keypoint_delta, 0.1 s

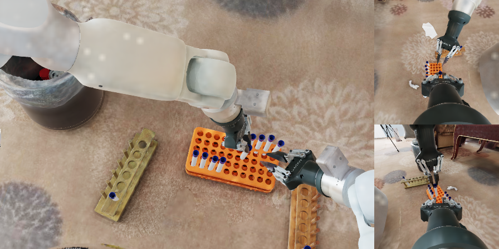R 181 1008 331, -53 71 46, 66 0 76, 24. L 135 977 347, 34 94 -9, -27 0 -96, 15. Camera 1212, 0 92 38, 100 0 0

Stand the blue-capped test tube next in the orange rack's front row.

R496500502498500497504500504 L507500505504500515496500487
